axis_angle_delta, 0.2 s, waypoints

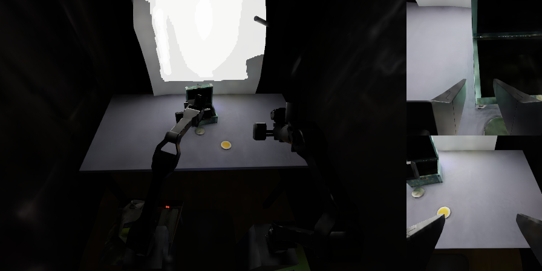R 356 -245 265, 75 1 -66, 1 -100 0, 86. L 626 82 80, 73 15 -66, 19 -98 -1, 33. Camera -129 53 804, 64 -3 -76, -2 -100 2

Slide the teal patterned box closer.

left position: 1.7 0.8 -2.6; rotation: -0.35 -0.94 -0.02 0.4; gripper: 3.3
